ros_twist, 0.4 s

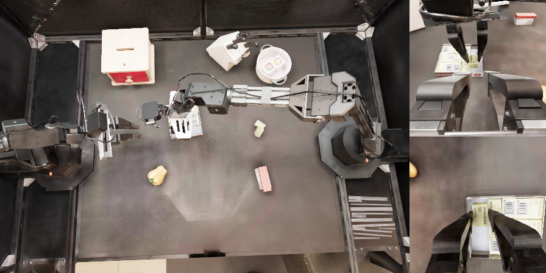R 77 102 51, -16 31 -94, 98 12 -12, 19. L 55 206 123, 10 -90 -43, -99 -11 1, 13. Camera -146 15 917, 22 -1 -98, -4 -100 0

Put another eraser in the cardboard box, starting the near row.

right_twist: {linear: {x: 0.001, y: 0.000, z: -0.001}, angular: {x: 0.00, y: 0.01, z: 0.00}}
right_gripper: {position: 0.005}
left_twist: {linear: {x: 0.000, y: 0.000, z: 0.000}, angular: {x: 0.00, y: 0.00, z: 0.00}}
left_gripper: {position: 0.014}
